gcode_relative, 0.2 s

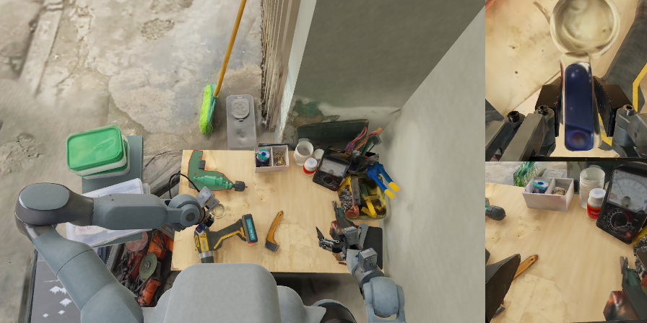R 303 -322 227, 79 24 -57, 29 -96 -1, 101. L 348 100 107, 15 -14 -98, -65 -76 0, 28. Camera 57 -23 1326, 39 -1 -92, -1 -100 0

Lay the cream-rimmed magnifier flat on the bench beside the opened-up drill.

T2 G91 G1 X14.9 Y-1.8 Z-4.6 A0.1 B-0.3 C-11.6 S0.0
